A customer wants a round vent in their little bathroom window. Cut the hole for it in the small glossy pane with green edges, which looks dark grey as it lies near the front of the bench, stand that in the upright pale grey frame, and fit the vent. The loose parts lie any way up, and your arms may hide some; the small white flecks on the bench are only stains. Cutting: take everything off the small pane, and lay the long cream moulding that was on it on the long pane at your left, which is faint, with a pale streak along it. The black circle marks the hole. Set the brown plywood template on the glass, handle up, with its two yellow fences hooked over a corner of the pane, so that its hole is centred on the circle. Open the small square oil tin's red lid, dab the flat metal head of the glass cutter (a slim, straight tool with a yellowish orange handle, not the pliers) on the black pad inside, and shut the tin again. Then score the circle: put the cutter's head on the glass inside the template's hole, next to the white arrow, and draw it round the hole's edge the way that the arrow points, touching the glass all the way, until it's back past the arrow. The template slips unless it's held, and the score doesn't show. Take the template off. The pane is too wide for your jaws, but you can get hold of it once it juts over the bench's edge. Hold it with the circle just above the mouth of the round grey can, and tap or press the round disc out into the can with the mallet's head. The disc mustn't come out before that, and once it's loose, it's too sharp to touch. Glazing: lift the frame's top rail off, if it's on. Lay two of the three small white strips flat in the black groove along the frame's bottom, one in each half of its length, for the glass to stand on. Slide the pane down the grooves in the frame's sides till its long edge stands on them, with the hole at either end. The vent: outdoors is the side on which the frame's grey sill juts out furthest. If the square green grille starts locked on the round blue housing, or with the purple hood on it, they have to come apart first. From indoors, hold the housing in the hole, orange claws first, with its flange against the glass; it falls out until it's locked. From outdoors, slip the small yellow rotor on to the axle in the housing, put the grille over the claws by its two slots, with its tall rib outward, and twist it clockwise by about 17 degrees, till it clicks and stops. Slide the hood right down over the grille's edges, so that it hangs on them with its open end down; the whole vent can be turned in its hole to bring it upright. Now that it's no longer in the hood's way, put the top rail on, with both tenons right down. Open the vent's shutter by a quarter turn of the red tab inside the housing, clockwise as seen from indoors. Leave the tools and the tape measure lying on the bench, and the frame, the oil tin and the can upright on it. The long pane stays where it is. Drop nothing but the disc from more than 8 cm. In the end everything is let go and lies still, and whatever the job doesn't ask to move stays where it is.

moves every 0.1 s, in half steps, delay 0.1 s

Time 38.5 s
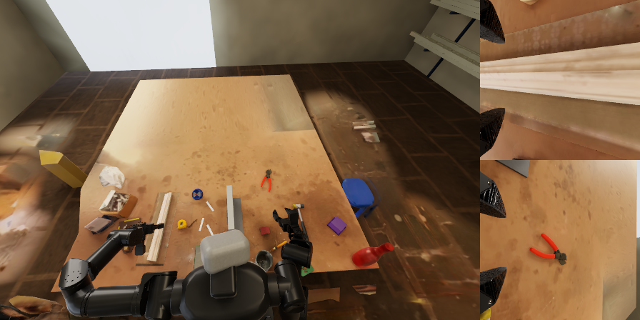C551 R552770377486549586599500516061e552772253 L356807358499587550400500498077e353700259

R377472571507508502500 L502502496
R393480546504504502500 L500502497
R411488523504500502500
R429492514503502500500
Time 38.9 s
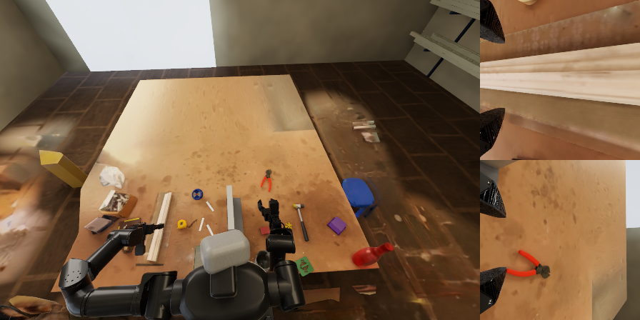C551 R532766387491546588599500511061e543774265 L356807358499587550400500498077e353699259

R432496511
R433494506
R432496499
R431496497
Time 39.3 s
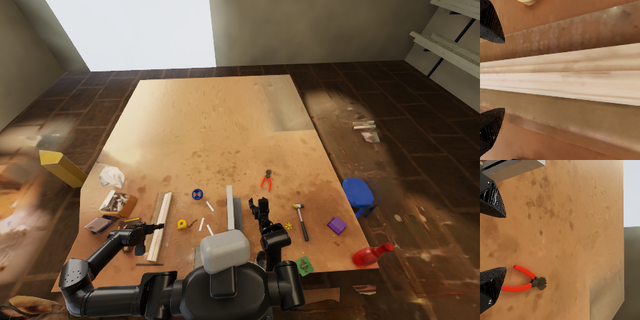C551 R519766388492546589600500510061e541774268 L356807358499587550400500498077e353699259

R431498497
R403500491500500500500
R377502484
R362510476
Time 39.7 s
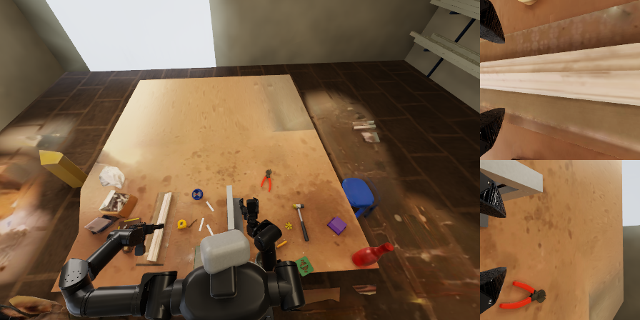C551 R501765386493545589600500508061e539773271 L356807358499587550400500498077e353699259

R369514472
R396516474
R423514478
R461506487
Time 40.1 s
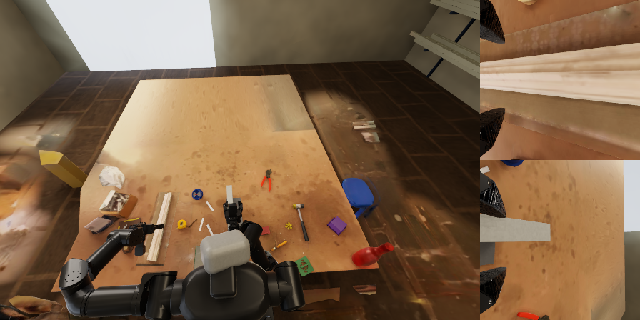C551 R481768381493545589600500508061e537773274 L356807358499587550400500498077e353699259

R483502495
hold
hold
hold
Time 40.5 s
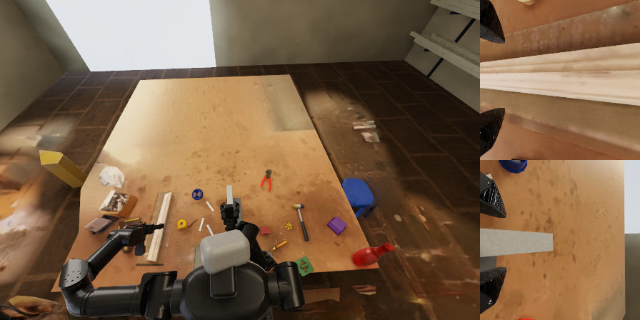C551 R479768381492546589600500510061e537773274 L356807358499587550400500498077e353699259

hold
R500516497
R499532493
R502542490
R501538492e552500507
R501530494e554496518
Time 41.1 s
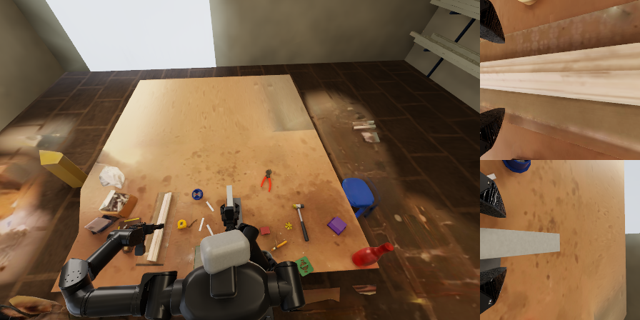C551 R479774379491546589600501509061e541773273 L356807358499587550400500498077e353699259

R502524499
R499510498500498500464
R500504500500500500464
R502502499500500500473
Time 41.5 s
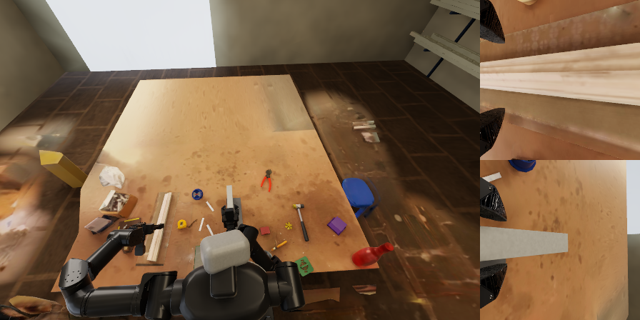C551 R479776380492545589600500509036e546773275 L356807358499587550400500498077e353699259

R500504500500500500490e508498504
R500504500500500500490
R499504498500500500490
hold
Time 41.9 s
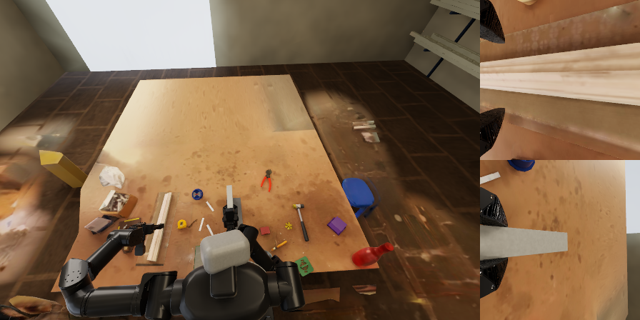C551 R479776380492545589600501509036e547773275 L356807358499587550400500498077e353699259

hold
hold
hold
R500494500
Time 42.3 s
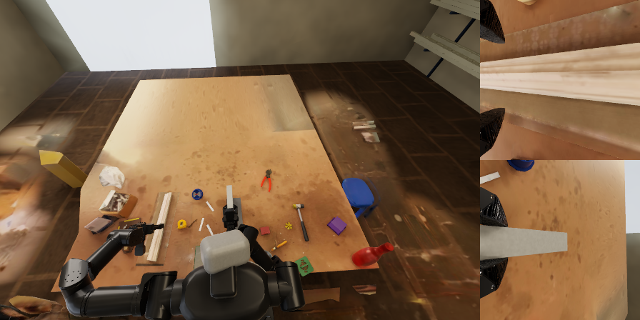C551 R479776380492545589600501509036e547773276 L356807358499587550400500498077e353699259

R500486500
R500478500e510494525
R500470500e514492533
R500458503
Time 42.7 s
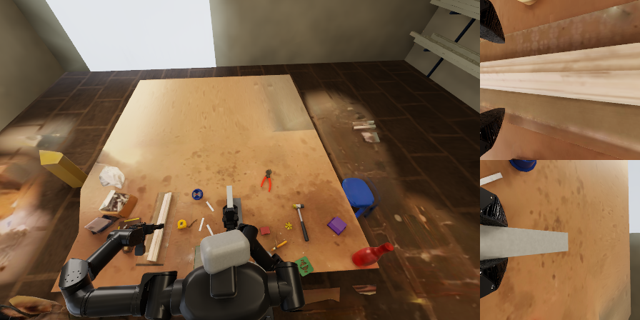C551 R479775379492547588600500509036e547772278 L356807358499587550400500498077e353699259

R498450504
R499460506
R502476506e503496513
R504486505
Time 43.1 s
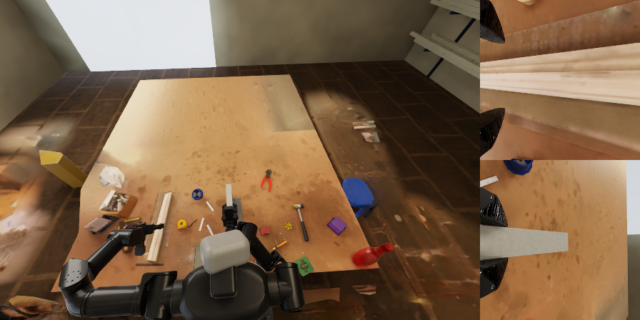C551 R479771379491546588600500510036e547772281 L356807358499587550400500498077e353699259

R502488506
R501488504
R501488504
R501490502
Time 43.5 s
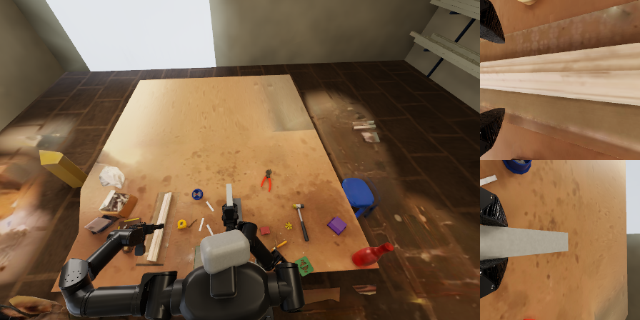C551 R479770379491546588600500510036e548771281 L356807358499587550400500498077e353699259

R501492502
R501496502
hold
hold
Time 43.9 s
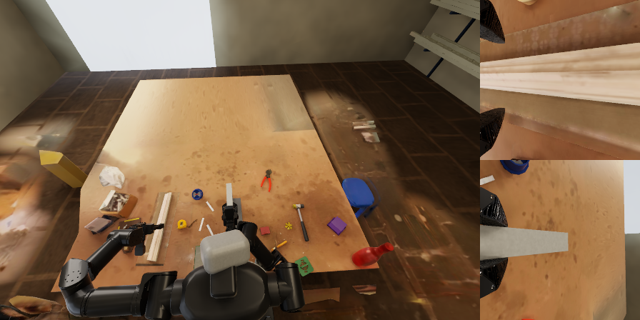C551 R479769379491545589600501509036e548771282 L356807358499587550400500498077e353700259

hold
R524496511 L521502501499500498460
R546494522 L545502502496502498460
R586496539 L584500509493506498460
R606498548 L608496515493508501478
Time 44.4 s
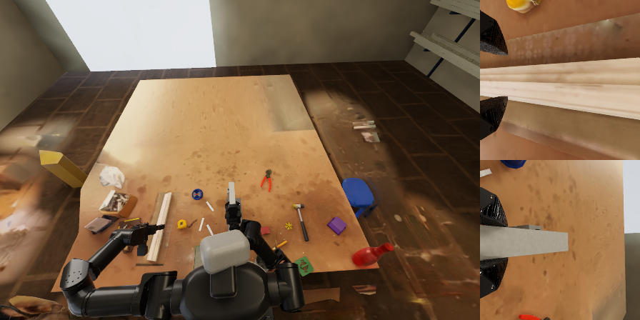C551 R487768383490545588599502511036e555770282 L363809356499589545400499499039e353706260

R628506556 L627494520493508498490
R627516554500504497490 L631492522492508496500
R627534554500506497490 L633492524493510495500
R623546552499506498490 L631494522495510497500
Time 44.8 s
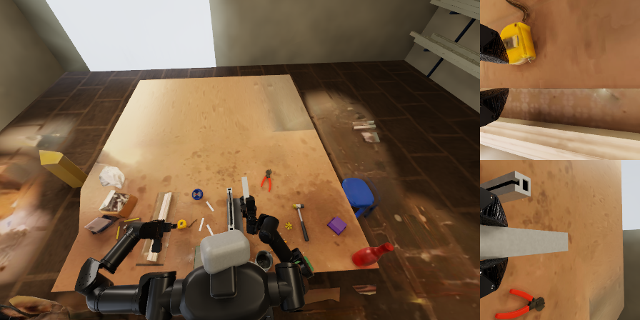C551 R511770395491544589600501509036e570766281 L388810358501593538400499505029e358723266

R622560548497508497490 L629498516492510499500
R619564548499508498490e536488471 L631498515490510498500e560578570
R615570546499508498490e524492475 L626498516490508498500e564566569
R617572546497510500490 L622500514490508498500
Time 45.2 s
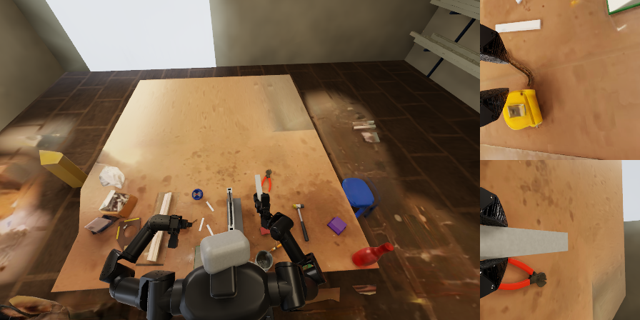C551 R534782405495544590600501505036e580762277 L413810359503595530401500510029e368738278

R616570548496508498490 L593500512493508498500
R616568548497508497490 L566500508494506499500
R617566549499508498490 L531498506
R616564550500508500490e495500517 L514496504
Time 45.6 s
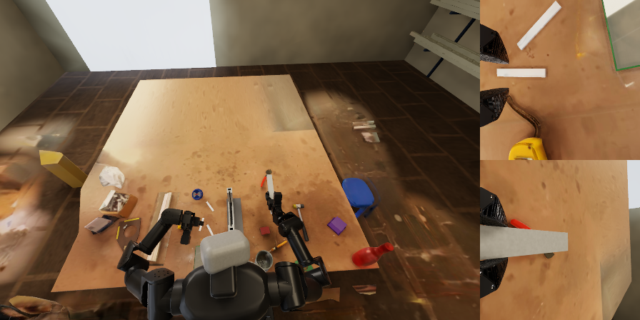C551 R556795416498545589600502501036e583760277 L427811360505597525401501515029e375743286

R604566542499508498490e487504519 L498496504
R585566534500506500490 L500498503
R546564519 L501498504
R518564506 L501498504
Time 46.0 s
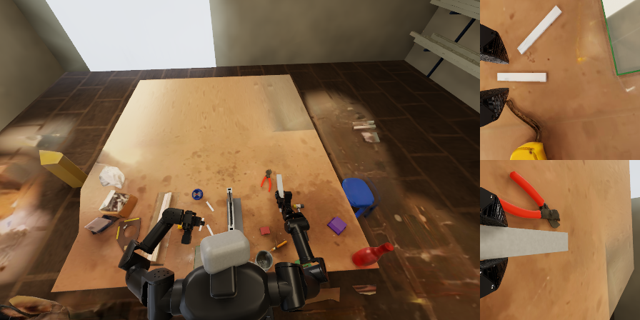C551 R573808423503544590600501497036e581760280 L427811360505597525401501515029e376743287

R497552500 L500498503
R499536498
R500520500
R500518500
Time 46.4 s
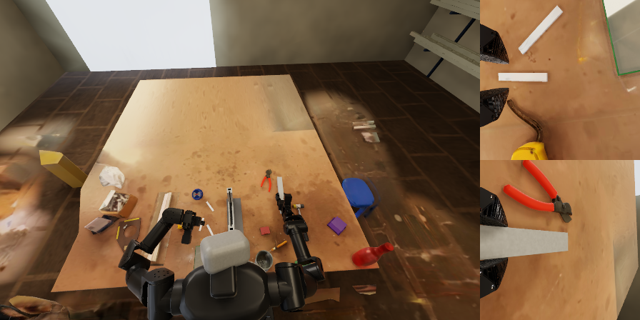C551 R573815423502545589600501497036e579762281 L427810361505597525401501514029e376743287

R500512500
R500506500
R499504498499500498523
R499504498499500498523
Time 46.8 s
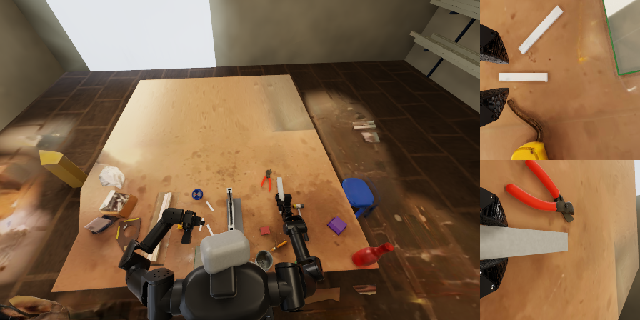C551 R573816423503544590600501497039e578762282 L427810361505597525401501514029e376743287

R499504498498500501518
R499508496497500500507
R499508496
R500504497
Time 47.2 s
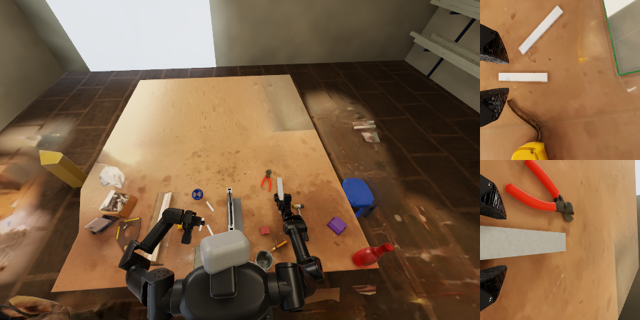C551 R573816423503545589600501497057e578762282 L427810361505597525401501514029e376744287

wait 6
L501516504
L500534510500498500500
R500484500 L505544506
R499466498 L505544503
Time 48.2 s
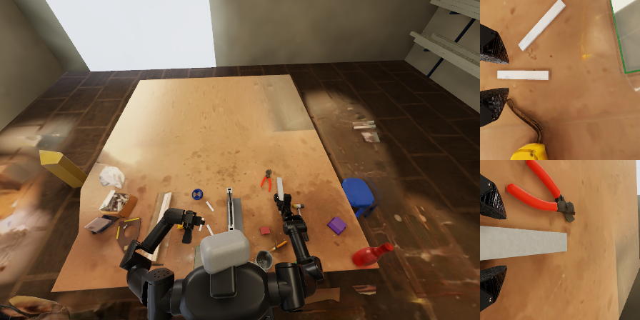C551 R572816423503546589600500497057e579761281 L427815363504596526401501513029e378745287

R502436496 L504536502
R505420491 L503528500
R504426492 L504524499
R502442493 L504524499
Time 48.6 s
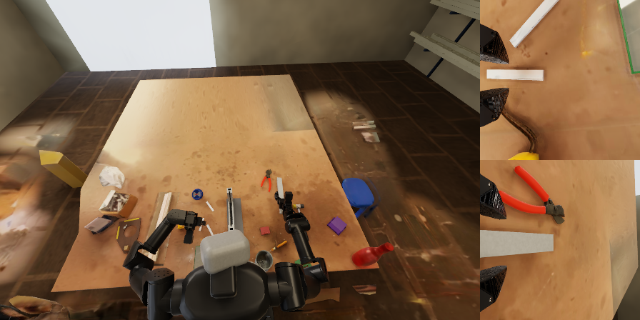C551 R573803421503545589600500497057e583760279 L427821364504596526401501513029e379747287

R501472494 L505514496500500500477
R504488499 L503506495500500500477
R502500499 L502504496500500500484
hold
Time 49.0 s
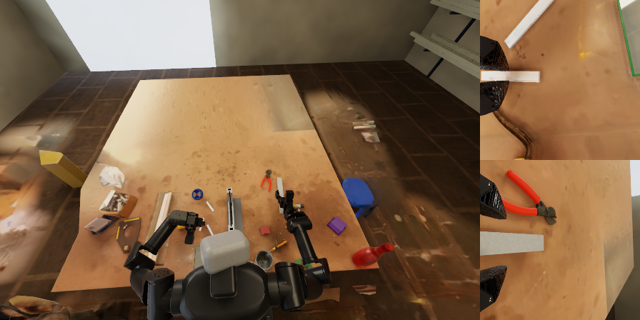C551 R573800420503545589600500497057e585759278 L428822364504596527401501513005e380747287

L497504497
L497502497
hold
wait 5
L502502499500500500523
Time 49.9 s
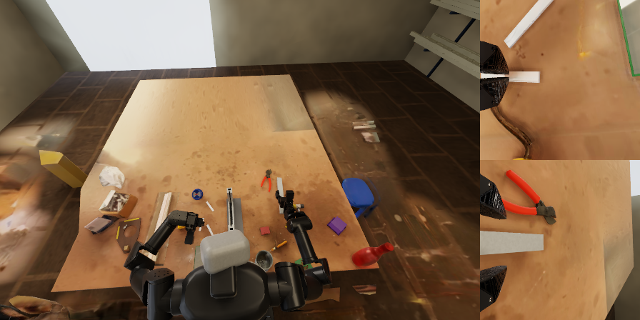C551 R573799420503545589600501497057e585759278 L428823364504596526401501513001e380747287

L502502499500500500523
L502502499499500498517
L506502498499502498506
L507502497
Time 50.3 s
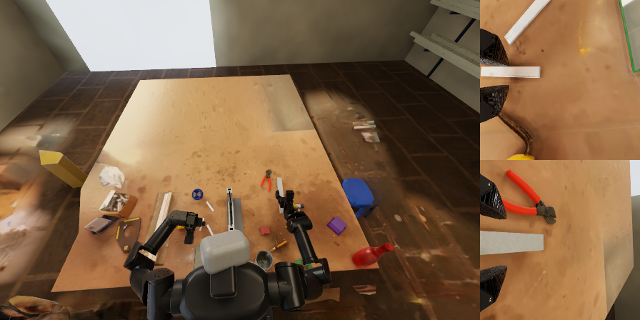C551 R573799420503545589600501497057e585759278 L427823364504596527401500513023e380747287

L509500498
L509500498
L506500498
L506504498
L506506498499500498500
L504504499499498498483
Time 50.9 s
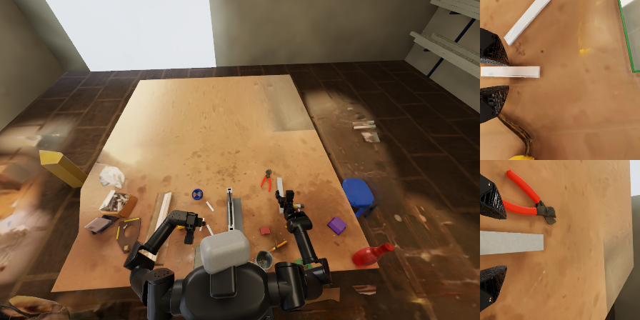C551 R573799420503545589600501497057e585759278 L427823364504596526401500513023e380747287

L504504499499498498483
L500502500500500500488
L498502501501500502494
L498500501501500502494
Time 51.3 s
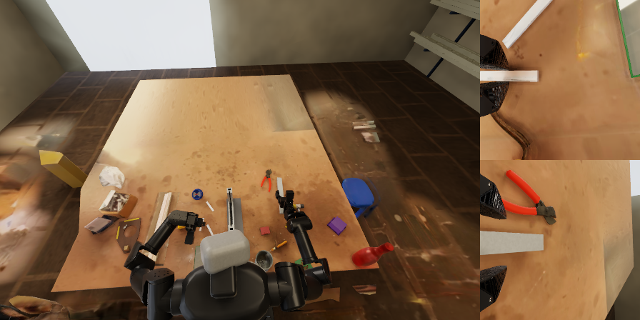C551 R573799420503545589600501497057e585759278 L428823364505596526401501513012e380748287

L497500500500498500494
hold
hold
hold
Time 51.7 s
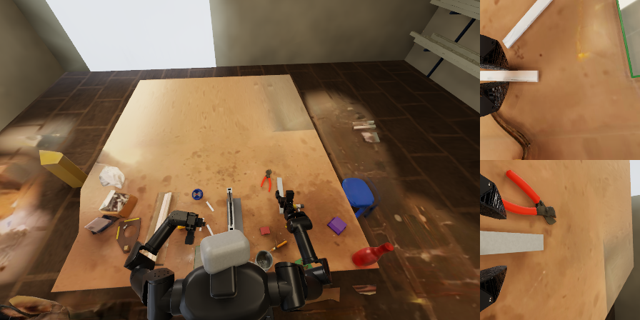C551 R573799420503545589600501497057e585759278 L428823364504596526401501513012e380747287

hold
L498480501
L497460500
L519442520503498500490
L540434537504494502490
L583450551504490499490
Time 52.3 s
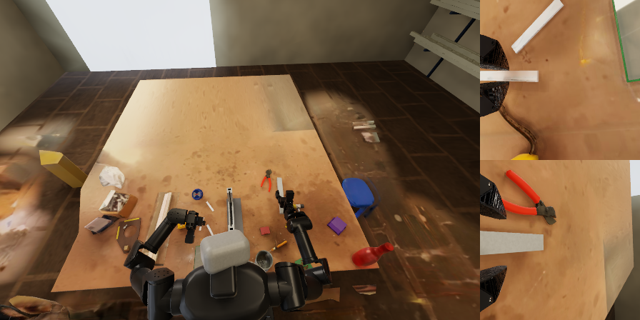C551 R573799420503545589600501497057e585759278 L432815365503597525401500510012e384747291

L606470561503488497490
L619476561500488497490
L616474563502488499490
L619474563502488499490
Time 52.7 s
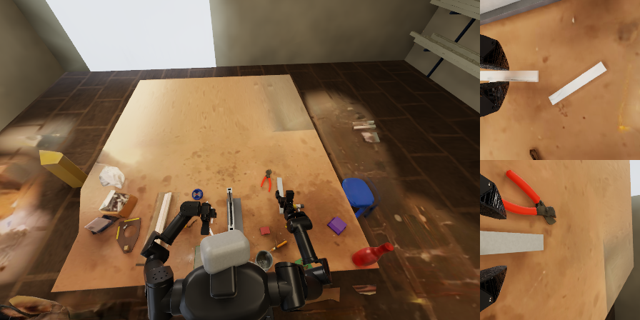C551 R573799420503545589600501497057e585759278 L453811376501597525400501501012e399749303

L614474562502486499490
L606476558502486499490
L598478554502488499490
L563496536502494499490e549464535
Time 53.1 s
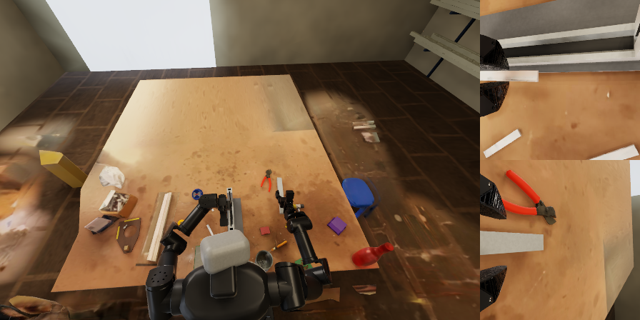C551 R573799420503545589600501497057e585759278 L475808387499597525400501491012e417746312

L529514520e516474520
L496514511
L495500507
L499490508
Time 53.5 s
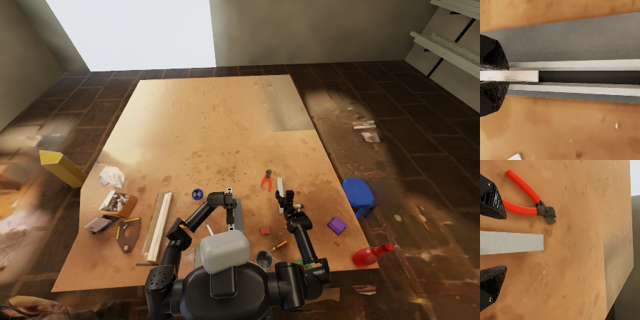C551 R573799420503545589600501497057e585759278 L479811389499597525400501491012e422743316

L501492507
L501492507
L501492507
L499494506
L500496503
hold
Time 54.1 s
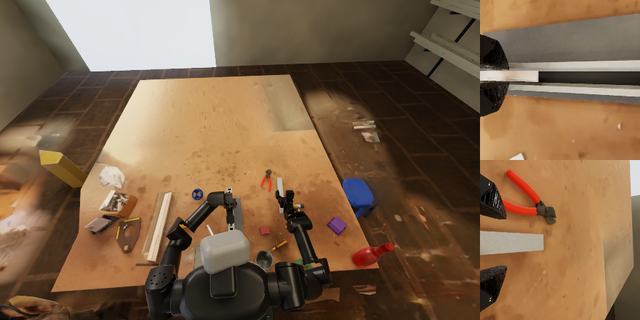C551 R573799420503545589600501497057e585759278 L479810390499597526400502491012e422742316

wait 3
L500506500496500501490
L498512501493500501490
L500514500493500501490
L500514497
L502508496498502501514e495490507
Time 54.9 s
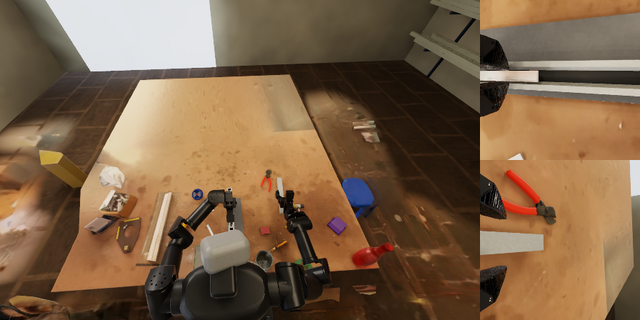C551 R573799420503545589600501497057e585759278 L479812390499597522401501490012e424740318

L500504497500502500509e491492505
L493502501501500502506
L496504498
L499506496
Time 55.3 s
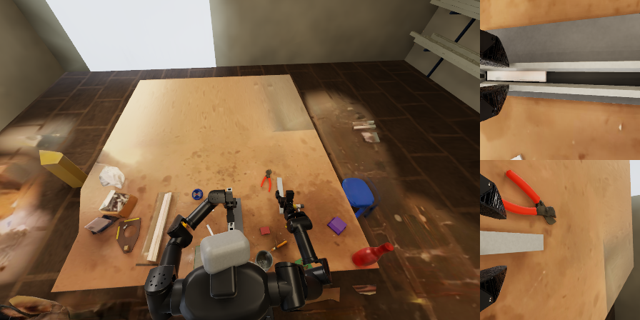C551 R573799420503545589600501497057e585759278 L479812390499597523400501490020e423740318

L499506496
L499504498
hold
hold
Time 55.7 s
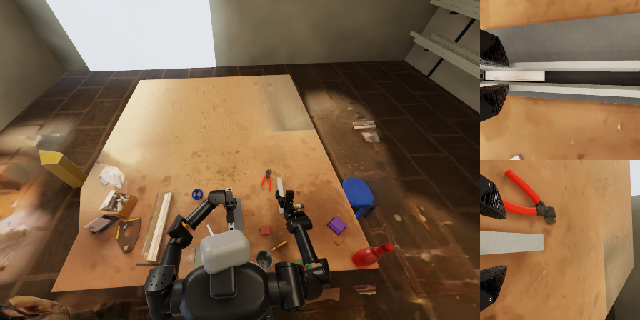C551 R573799420503545589600501497057e585759278 L479812390499597522400501490020e422740318

hold
L501478494
L500456490
L487440474497494497507
L470436460495488497507
L442476439491478495505e417520467
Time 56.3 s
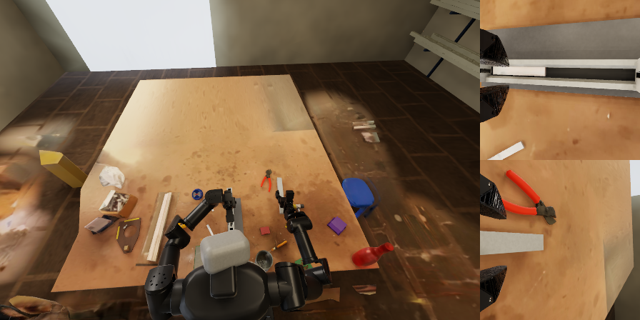C551 R573799420503545589600501497057e585759278 L475802384497598519401500486025e416742315

L424512425488470492500e398526451
L404534413485468497500
L411532410483468495500
L415528414485468494500
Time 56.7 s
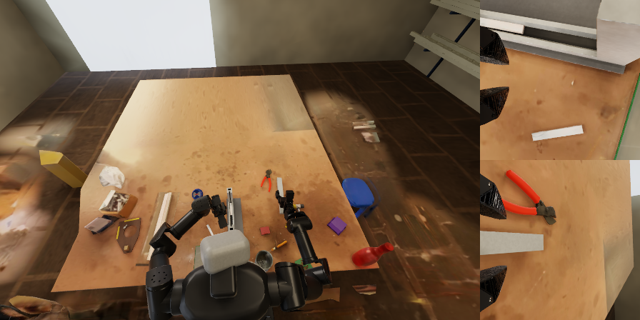C551 R573799420503545589600501497057e585759278 L459806368498600509407502463026e399747305

L416528419486468496500e412500433
L435520436489476496500e424484451
L449514454493484498500
L479508474496492498500
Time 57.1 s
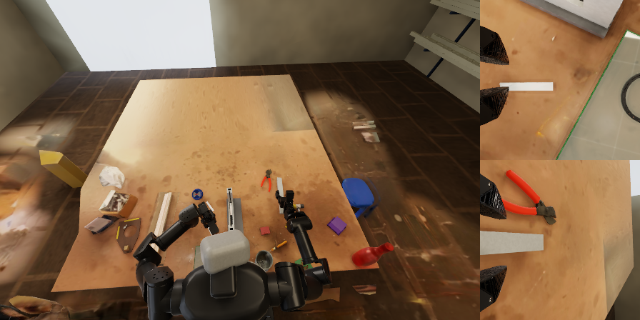C551 R573799420503545589600501497057e585759278 L445810355501600501416501446026e386748294

L494502492
L503496500
L503496500
L501496502
L501496502
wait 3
L503518500
L503536500
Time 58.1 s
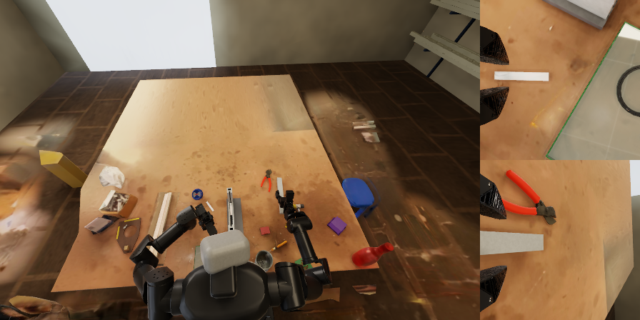C551 R573799420503545589600501497057e585759278 L444811354501600501416501445026e384748292

L499548496
L499548496e498496504
L499538496e496492508
L493528498
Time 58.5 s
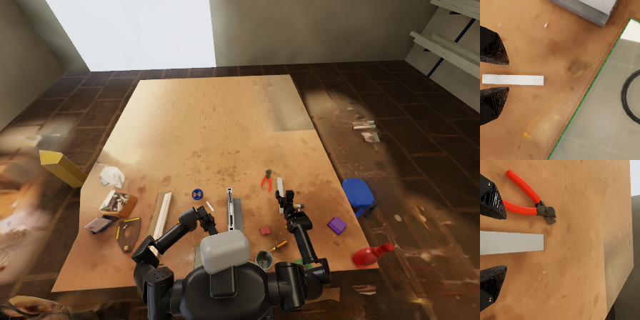C551 R573799420503545589600501497057e585759278 L445820354502600500416501445026e385748292

L494524499
L497522500
L500514497501502502480
L500508497501502502479
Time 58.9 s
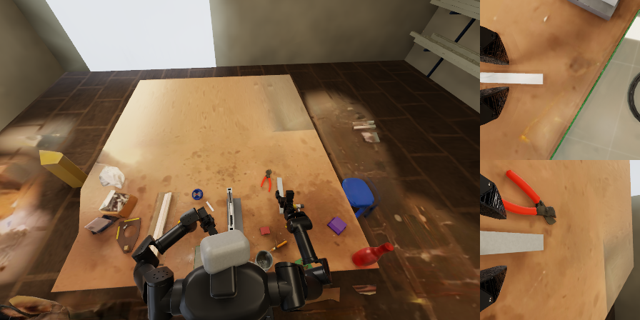C551 R573799420503545589600501497057e585759278 L444823354501600501416501445020e385748292

L500504497498500501486
L499504498498500501494
L500504497500500500494
L499504498500500500494
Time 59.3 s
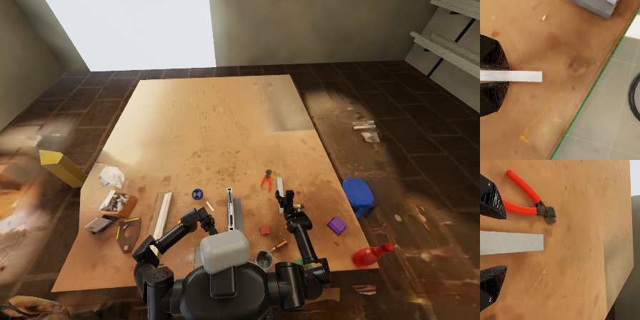C551 R573799420503545589600501497057e585759278 L444823354501600501416501445012e385748292

L497504497
L497504497
L497502497
L497502497
L497502497
L497502497
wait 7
L499482498
L499460498
L519430508502506499490
